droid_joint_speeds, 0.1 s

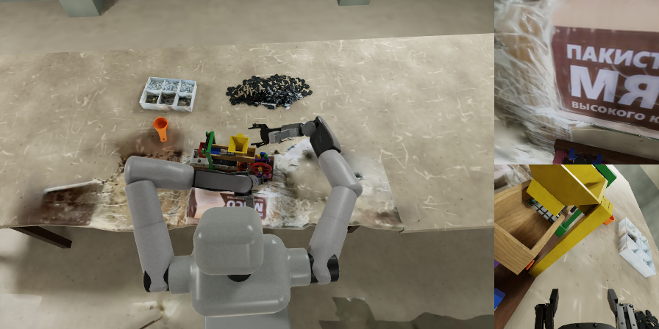R joints 82 31 -103 -40 55 -45 55, 598 -73 87, 17 91 -39, 78 12 62, 63. L joints -112 13 117 -110 13 9 -48, 399 -95 45, 46 -31 -83, 17 95 -26, 16. Camera -122 -22 1145, 48 -1 -88, -5 -100 -1

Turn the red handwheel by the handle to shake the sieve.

[0.00, 0.00, 0.00, 0.00, 0.00, 0.00, 0.00, 0.10, -0.01, 0.08, 0.04, -0.05, 0.04, -0.03, 0.04, 0.88]
